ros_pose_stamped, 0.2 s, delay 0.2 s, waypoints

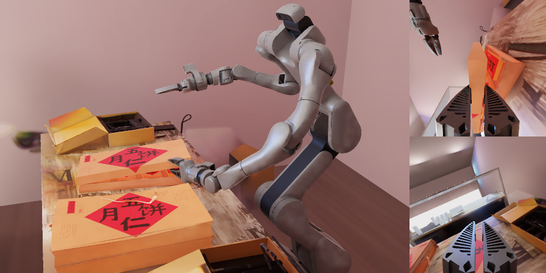R 431 -500 355, 96 -18 -20, -24 -89 -38, 21. L 464 -185 100, 28 -95 -13, -11 11 -99, 38. Base. Camera 983 1627 919, -33 -88 -34, -94 35 0
right_pose: {position: {x: 0.4315, y: -0.4997, z: 0.3549}, orientation: {x: -0.743, y: 0.221, z: -0.628, w: 0.067}}
right_gripper: {position: 0.0210}
left_pose: {position: {x: 0.4643, y: -0.1847, z: 0.0995}, orientation: {x: -0.133, y: 0.741, z: -0.654, w: 0.069}}
left_gripper: {position: 0.0378}
base: {forward: 0.0000, left: 0.0000, turn_left: 0.000}

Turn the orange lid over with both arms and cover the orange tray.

right_pose: {position: {x: 0.4322, y: -0.5004, z: 0.3560}, orientation: {x: -0.743, y: 0.221, z: -0.628, w: 0.067}}
right_gripper: {position: 0.0220}
left_pose: {position: {x: 0.4650, y: -0.1828, z: 0.0915}, orientation: {x: -0.143, y: 0.729, z: -0.667, w: 0.059}}
left_gripper: {position: 0.0000}
base: {forward: -0.0006, left: 0.0008, turn_left: 0.000}
